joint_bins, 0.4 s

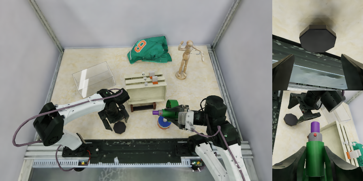R joints 16 23 44 -45 -62 -54, 102 -136 278, 18 97 -19, 85 -6 53, 32. L joints -50 85 56 -61 0 -80, 126 103 71, -1 0 -100, 50 -86 0, 84. Camera -165 -23 952, 50 2 -87, 0 -100 -3

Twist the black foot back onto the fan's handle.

128 128 128 128 128 128 0 129 131 119 140 128 129 254
